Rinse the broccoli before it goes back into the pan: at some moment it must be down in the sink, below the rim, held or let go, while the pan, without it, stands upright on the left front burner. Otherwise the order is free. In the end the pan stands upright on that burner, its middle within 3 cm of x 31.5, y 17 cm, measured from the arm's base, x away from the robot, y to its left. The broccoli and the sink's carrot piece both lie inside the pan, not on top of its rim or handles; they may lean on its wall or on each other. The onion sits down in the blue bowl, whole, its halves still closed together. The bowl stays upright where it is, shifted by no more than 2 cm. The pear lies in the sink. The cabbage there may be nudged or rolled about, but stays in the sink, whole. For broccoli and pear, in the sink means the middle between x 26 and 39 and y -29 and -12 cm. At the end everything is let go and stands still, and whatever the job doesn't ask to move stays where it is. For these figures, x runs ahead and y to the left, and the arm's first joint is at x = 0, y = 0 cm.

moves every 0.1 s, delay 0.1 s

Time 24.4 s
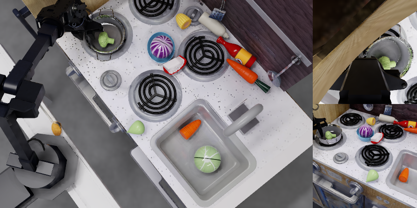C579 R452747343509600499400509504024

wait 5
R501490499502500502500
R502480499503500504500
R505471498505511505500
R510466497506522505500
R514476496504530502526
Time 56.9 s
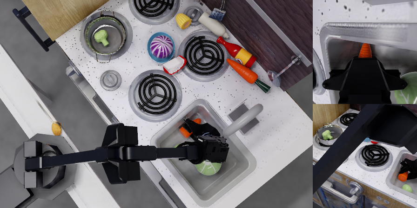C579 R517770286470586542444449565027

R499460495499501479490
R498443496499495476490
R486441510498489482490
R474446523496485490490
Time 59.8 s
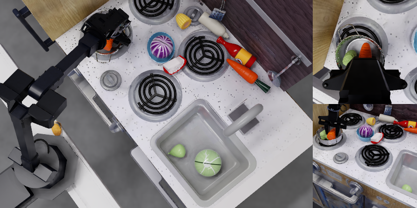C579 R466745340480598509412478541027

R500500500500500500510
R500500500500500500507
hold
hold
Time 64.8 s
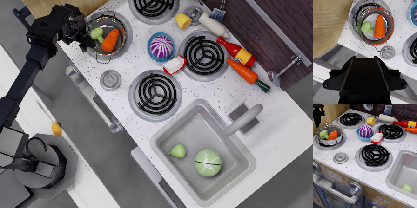C579 R450725330497600502410496542036

hold
hold
hold
hold
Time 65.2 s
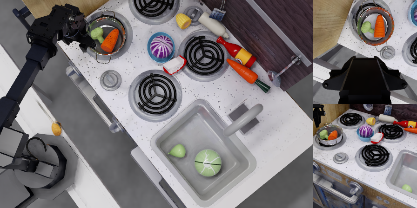C579 R450725330497600502410496542036

done
